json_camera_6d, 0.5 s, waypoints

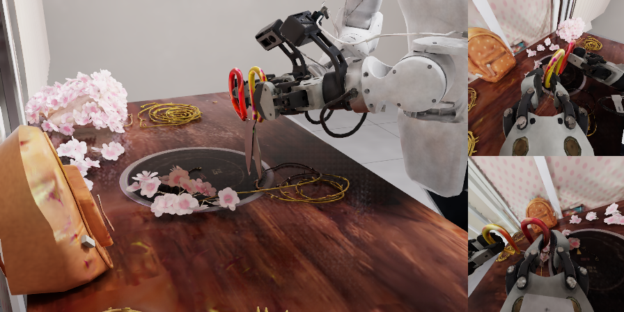R 2 -114 926, -89 15 -44, -44 6 90, 12. L 49 -92 819, -84 5 54, 49 -34 80, 13. Camera 438, 0 -92 -38
{"right": {"position": [0.002, -0.114, 0.926], "rotation": [-0.160, -0.987, -0.012, -0.436, 0.060, 0.898], "gripper": 0.012}, "left": {"position": [0.049, -0.092, 0.819], "rotation": [-0.221, -0.938, -0.268, 0.490, -0.345, 0.800], "gripper": 0.013}}

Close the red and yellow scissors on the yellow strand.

{"right": {"position": [0.005, -0.070, 0.940], "rotation": [-0.191, -0.980, 0.055, -0.424, 0.133, 0.896], "gripper": 0.000}, "left": {"position": [0.057, -0.046, 0.826], "rotation": [-0.210, -0.929, -0.306, 0.486, -0.370, 0.792], "gripper": 0.000}}
